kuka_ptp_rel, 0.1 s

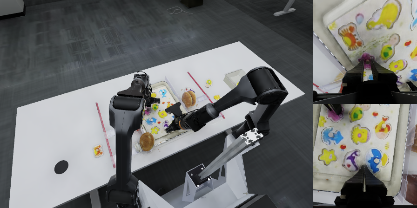R joints 68 108 -45 -49 28 103, 199 -31 24, 35 4 -93, 12 -99 1, 0. L joints -31 125 -90 -3 58 -8, 358 69 22, -3 0 -100, -42 -91 1, 18. Camera -97 217 748, 52 -24 -82, -43 -90 0

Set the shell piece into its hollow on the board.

R: PTP_REL {A1 0.01, A2 -0.08, A3 0.14, A4 -0.08, A5 -0.04, A6 0.10}
L: PTP_REL {A1 -0.05, A2 -0.51, A3 -0.39, A4 0.04, A5 0.80, A6 -0.17}
L: GRIP(27.7)
